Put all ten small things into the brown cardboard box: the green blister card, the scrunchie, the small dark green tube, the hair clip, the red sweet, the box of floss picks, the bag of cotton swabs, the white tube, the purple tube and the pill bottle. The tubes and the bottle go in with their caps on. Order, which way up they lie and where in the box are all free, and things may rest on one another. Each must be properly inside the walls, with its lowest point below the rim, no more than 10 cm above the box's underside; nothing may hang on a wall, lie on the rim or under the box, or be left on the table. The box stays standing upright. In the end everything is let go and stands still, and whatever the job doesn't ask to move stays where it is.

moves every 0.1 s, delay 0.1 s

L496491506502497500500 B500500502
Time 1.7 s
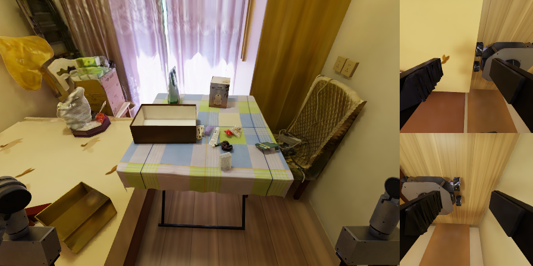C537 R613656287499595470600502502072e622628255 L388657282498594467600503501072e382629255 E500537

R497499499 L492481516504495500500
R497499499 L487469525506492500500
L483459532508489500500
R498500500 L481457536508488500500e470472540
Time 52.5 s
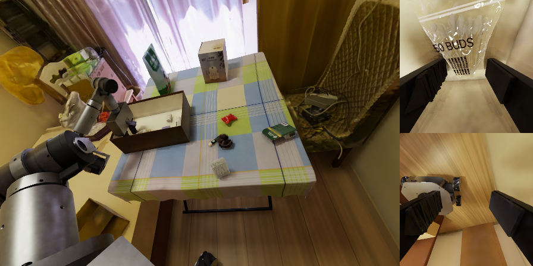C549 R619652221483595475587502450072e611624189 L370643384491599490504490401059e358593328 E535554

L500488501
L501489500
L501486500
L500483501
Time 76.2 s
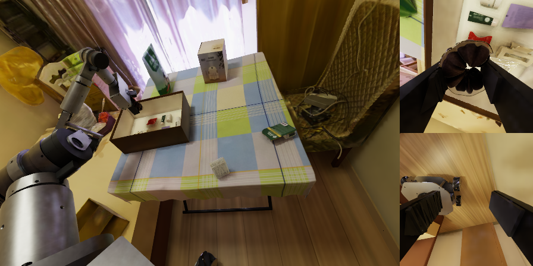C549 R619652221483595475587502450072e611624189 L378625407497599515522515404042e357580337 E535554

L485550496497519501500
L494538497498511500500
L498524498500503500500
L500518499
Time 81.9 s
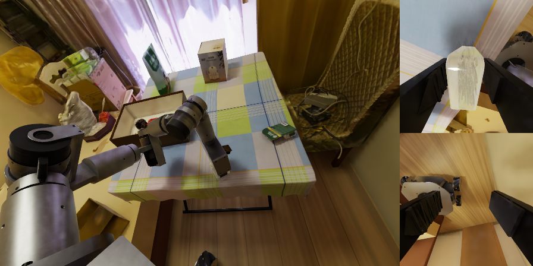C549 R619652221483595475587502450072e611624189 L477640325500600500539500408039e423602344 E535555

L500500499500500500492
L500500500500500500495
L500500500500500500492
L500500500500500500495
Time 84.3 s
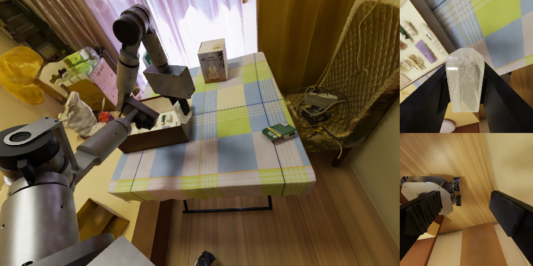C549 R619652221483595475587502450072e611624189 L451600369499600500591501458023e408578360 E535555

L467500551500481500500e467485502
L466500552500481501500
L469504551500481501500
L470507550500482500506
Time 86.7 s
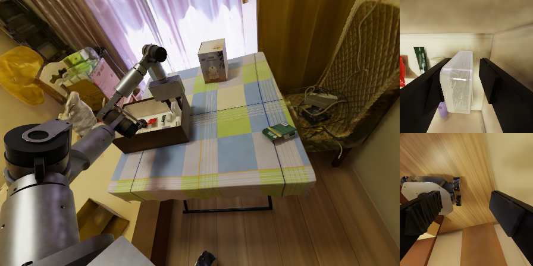C549 R619652221483595475587502450072e611624189 L429637413499600499600501503039e393580357 E535555

L501480501
L501477501
L500473500
L499469499
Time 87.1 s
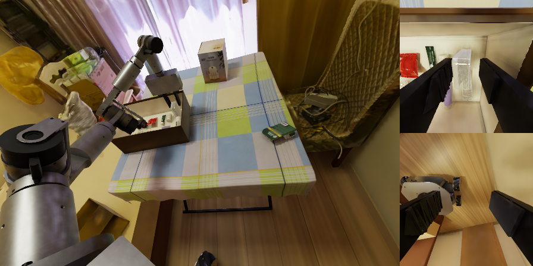C549 R619652221483595475587502450072e611624189 L429627413499600499600501503039e394577359 E535555

L505466493
L512464487
L525468479502503501500
L536474472504507503500
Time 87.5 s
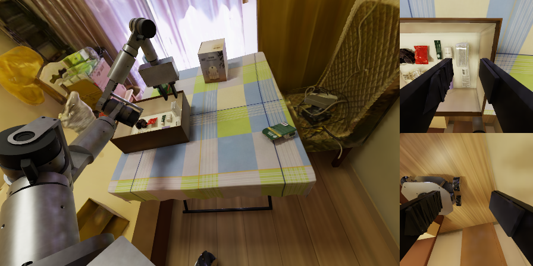C549 R619652221483595475587502450072e611624189 L433612407498600501600502502039e399574361 E535555

L543482468507513505500
L547487467509517507500
L549492466510518508500e545511497
L550495465510518508500e549511494
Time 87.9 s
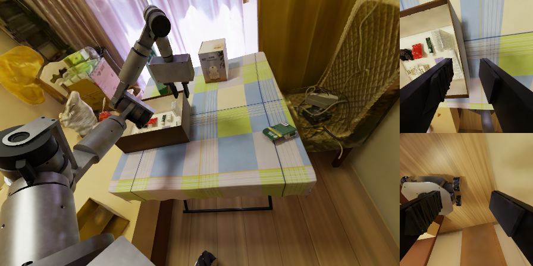C549 R619652221483595475587502450072e611624189 L453606392489598514597514480039e413576361 E535555

L551498465509519508495
L550499465509519508495
L550500465509518508500
L551500465510518508500
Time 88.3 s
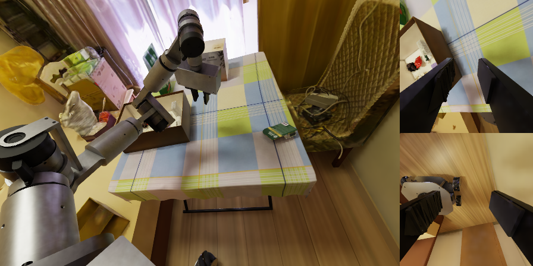C549 R619652221483595475587502450072e611624189 L475606378483593532585530457034e433578356 E535555

L550499465510518508500
L549499465509518508500
L550501465509518508500
L550503464510518508500
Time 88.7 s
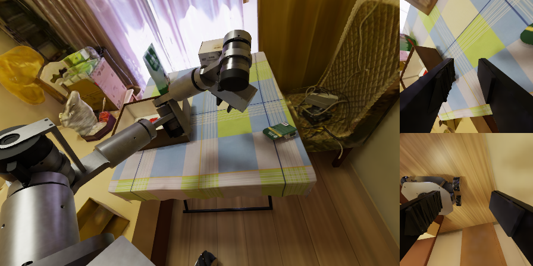C549 R619652221483595475587502450072e611624189 L496606363483585549566547442034e453576347 E535555

L549506465510518508495
L548510466509518508495
L546517467510518508500
L544523468510518509500e528506461
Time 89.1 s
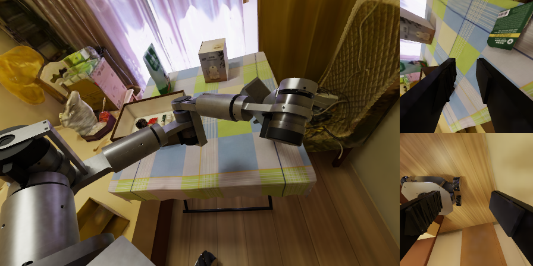C549 R619652221483595475587502450072e611624189 L518610349489575565542563435030e468575334 E535555

L536535473510517509500e519514465
L529545478509517508500
L515541488507514507500
L505533495506510505500
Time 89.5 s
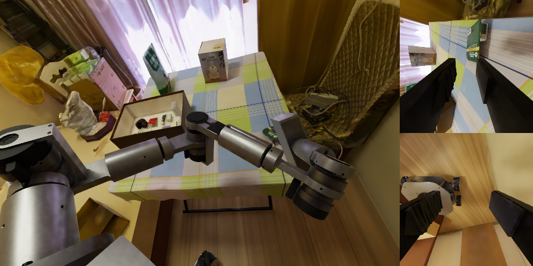C549 R619652221483595475587502450072e611624189 L531627339499565576517575436030e475580323 E535555

L501518499503505503500
L499504500
hold
hold
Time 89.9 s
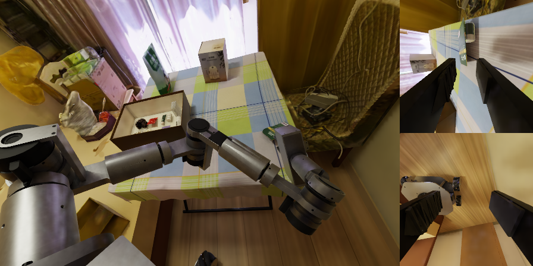C549 R619652221483595475587502450072e611624189 L531632339501563577512577437030e473583322 E535555

hold
L499507510501501499500
L498514519501503499500
L497515521
L497514520500502500500
L498511515
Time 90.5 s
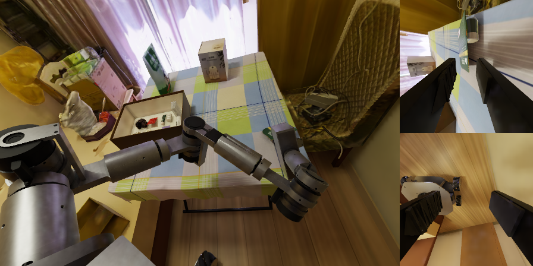C549 R619652221483595475587502450072e611624189 L531637347504563578511577437030e470585326 E535555

L499508511
L500507510
L500507510
L500507509
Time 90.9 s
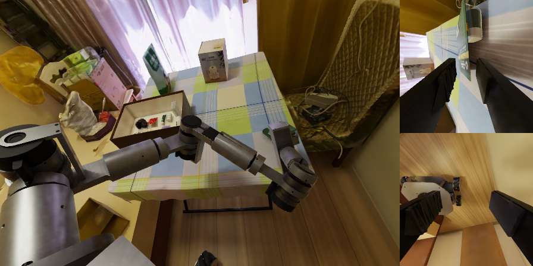C549 R619652221483595475587502450072e611624189 L531641352505563578511577437030e468585329 E535555

L500507509
L499504505500500500495
L499500501500500500495
L500500500500500500492
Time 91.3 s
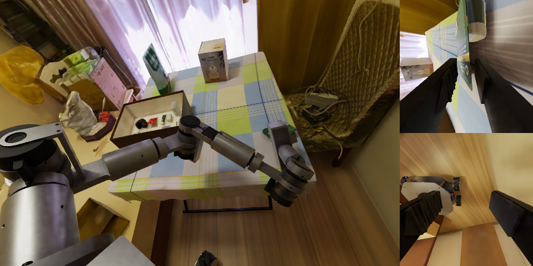C549 R619652221483595475587502450072e611624189 L531643354505563578511577437025e467586329 E535555

L500500500500500500495
L500500500500500500492
L500500500500500500495
L500500500500500500494
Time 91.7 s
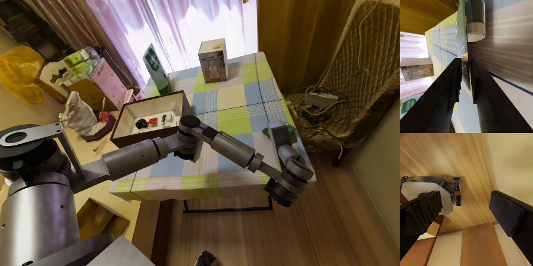C549 R619652221483595475587502450072e611624189 L531643354505563578511577437013e467586329 E535555

L500500500500500500495
L501499500500500500495
L500500500500500500495
hold
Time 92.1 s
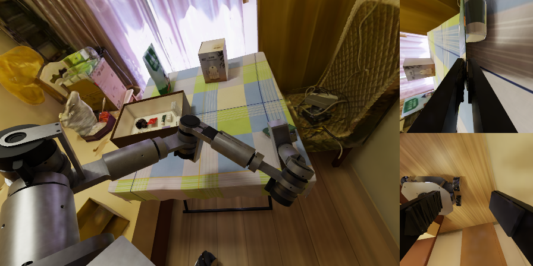C549 R619652221483595475587502450072e611624189 L531641355505561579511578439003e467586330 E535555

L500502499
L500502499
L500502499
L500502499499500500506
L500502499
L499503500
L500503499
L500502499
L500502499
L500502499
L499503499
L499502499
L499501499499499501500
L499499502
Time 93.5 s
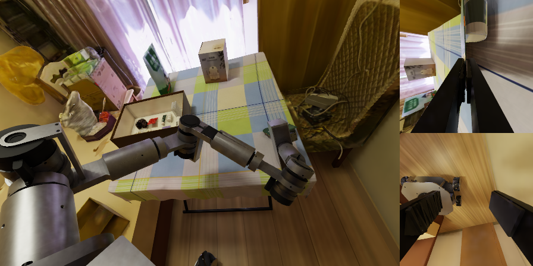C549 R619652221483595475587502450072e611624189 L531641355504562579511578438002e467585330 E535555

L498496504
L498495505
L499495506
L499495507
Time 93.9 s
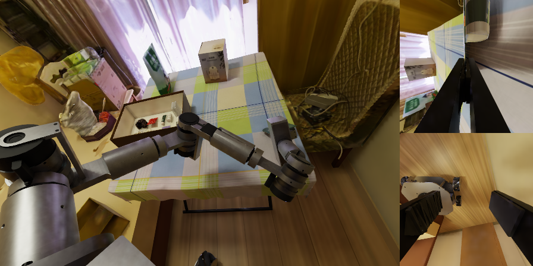C549 R619652221483595475587502450072e611624189 L531639357504562578510577437000e466584332 E535555

L498495508500500500506
L499486504
L500476501
L501477500
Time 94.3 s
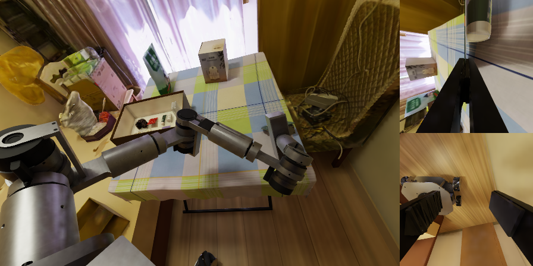C549 R619652221483595475587502450072e611624189 L530633359504563578510577437000e466582334 E535555

L501481500
L500490500
hold
hold
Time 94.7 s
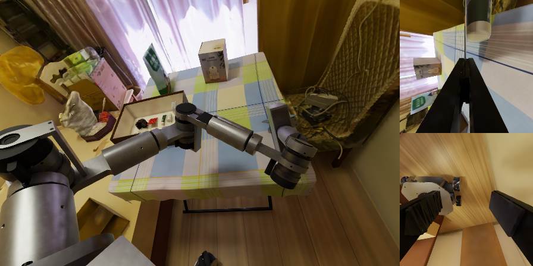C549 R619652221483595475587502450072e611624189 L530628359504563578510577437000e467578335 E535555

hold
L499487500500497500500
L497473500501494500500
L491457503501491500500
L484447505501489501500
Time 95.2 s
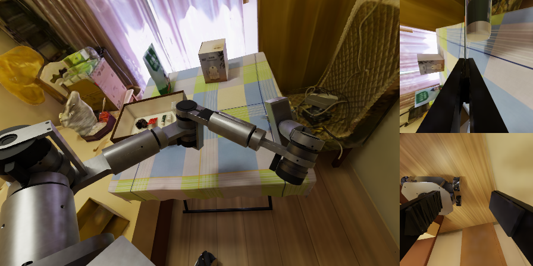C549 R619652221483595475587502450072e611624189 L527617360496562578515578439000e469574335 E535555

L472449508502488500500
L462456511502488500500
L453467514501488501500
L448475516501487500500
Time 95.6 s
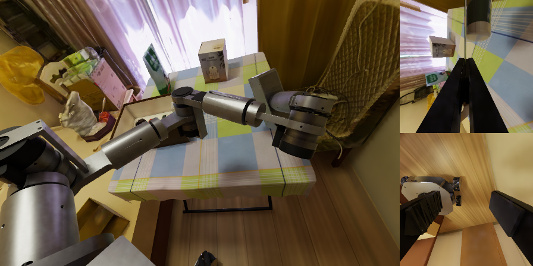C549 R619652221483595475587502450072e611624189 L511596364481559578525580446000e467568340 E535555

L445484517501487500500e476510519
L442490517501488501500e473513519
L441496517501488501500
L441499518502487501500
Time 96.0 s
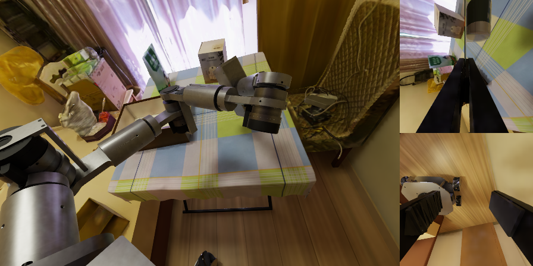C549 R619652221483595475587502450072e611624189 L485591371465557574534581453000e455571348 E535555

L441501517502487501500
L440502517501488501500
L440502518501488501500
L439501518501487501500
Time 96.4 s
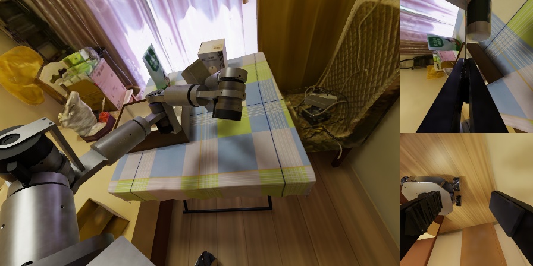C549 R619652221483595475587502450072e611624189 L459591378450555567541583462000e438575355 E535555

L439501517501487501500
L439502517502487501500
L439503517502487501500
L439503516501487501500
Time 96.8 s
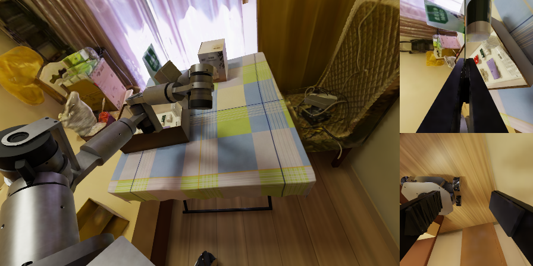C549 R619652221483595475587502450072e611624189 L432591385437553557546585473000e417576360 E535555

L439506516501487501500e445490503
L439509516502487501500e445488500
L440516516502487502500
L443523515502487502500
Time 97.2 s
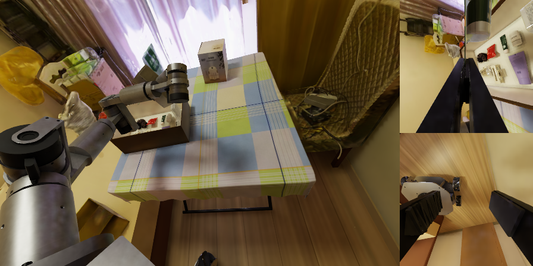C549 R619652221483595475587502450072e611624189 L407596392427551546550585484000e395573359 E535555

L451530512501492502500
L458537510
L471537506
L481535502
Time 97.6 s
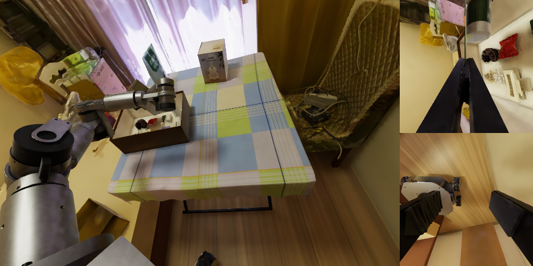C548 R619652221483595475587502450072e611624189 L389610396423550541550586489000e380571355 E535555

L490533501
L495531500
L498525500
L499519500
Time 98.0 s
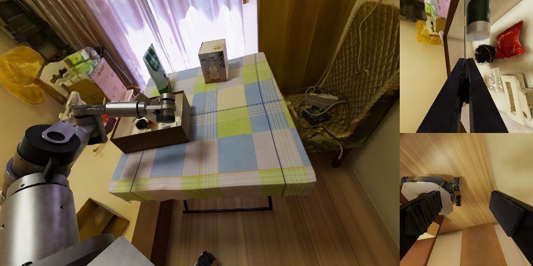C548 R619652221483595475587502450072e611624189 L387624397423550541550586489000e378573353 E535555

L500517499
L500516499e500511496
L499509500e499508497
L500503500
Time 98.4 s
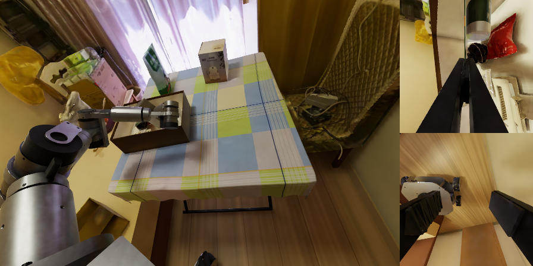C548 R619652221483595475587502450072e611624189 L387630397423550541550586489000e378576353 E535555

L500500500
hold
hold
L500501500500501500524
L500501500500501500524
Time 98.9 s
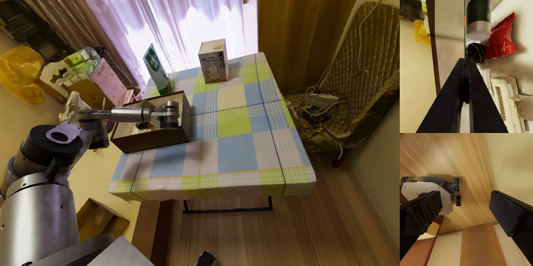C548 R619652221483595475587502450072e611624189 L387630397423550541549586488019e378576352 E535555

L500500500500500500505
hold
hold
hold
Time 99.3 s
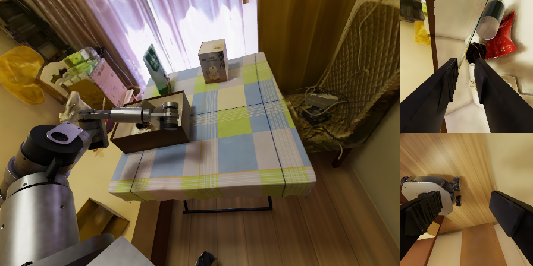C548 R619652221483595475587502450072e611624189 L387630397423549541549586488024e379577353 E535555

L508496496
L515491491
L514487493498498494500
L510483496496496488500
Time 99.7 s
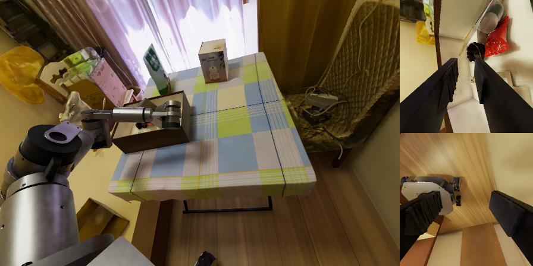C548 R619652221483595475587502450072e611624189 L392626394425553540553584488024e379576353 E535555

L505477498495494483500
L503475500494493480500
L502471501493492477500
L502468501493491475500
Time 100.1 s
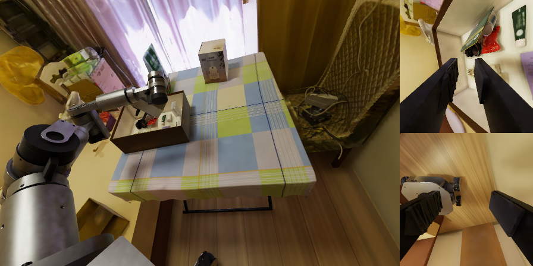C549 R619652221483595475587502450072e611624189 L393615393441576526576564487024e373569353 E535555

L503467502493490474507e482485495
L504468502492491474507e487491496
L510472505492491474532
L515474508492490474531
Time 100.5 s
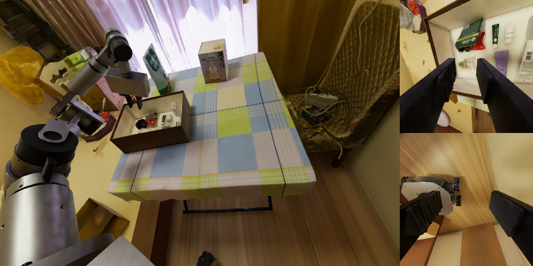C549 R619652221483595475587502450072e611624189 L395602395473596509596528495056e367563351 E535555

L516492508493492477515
L516510509495493480510
L507509504497496490500
L501502500
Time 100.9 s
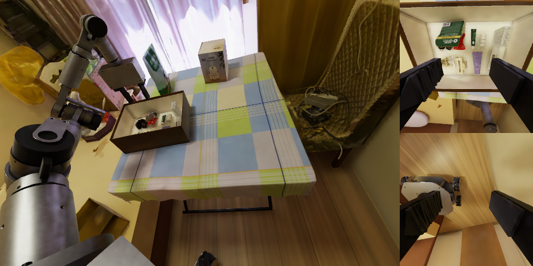C549 R619652221483595475587502450072e611624189 L401602398499600500600501504071e366563351 E535555

L500501500
hold
hold
hold
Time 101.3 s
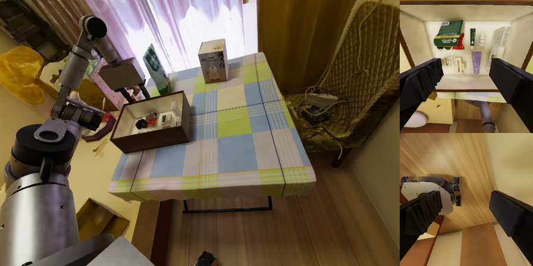C549 R619652221483595475587502450072e611624189 L401602398499600500600501504071e366564351 E535555

hold
hold
hold
hold
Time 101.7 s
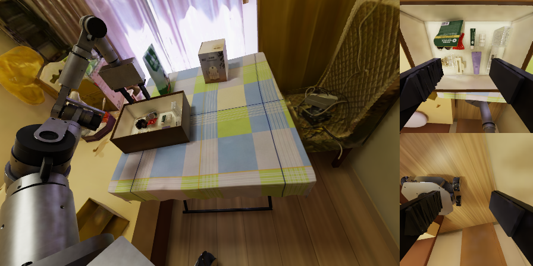C549 R619652221483595475587502450072e611624189 L401602398499600500600501504071e366564351 E535555

hold
hold
hold
hold
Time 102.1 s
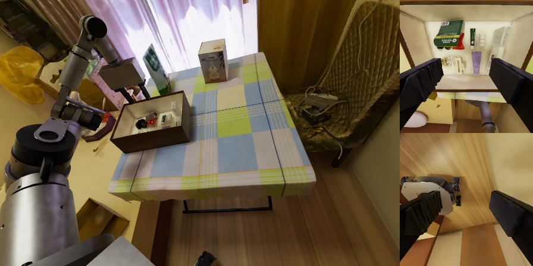C549 R619652221483595475587502450072e611624189 L401602398499600500600501504071e366564351 E535555

done
